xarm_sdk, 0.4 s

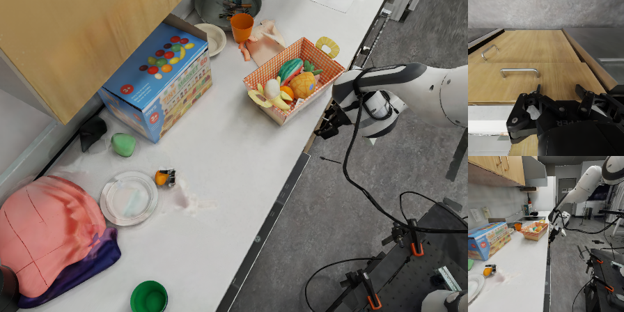R 622 -179 -69, 46 17 -87, -35 94 0, 88. Camera 348 439 906, 34 -29 -89, -65 -76 0
arm.set_servo_cartesian([621.6, -178.7, -69.0, 180.0, 29.4, -159.8])
arm.set_gripper_position(850)

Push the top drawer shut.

arm.set_servo_cartesian([623.4, -178.2, -68.6, 179.7, 29.4, -160.2])
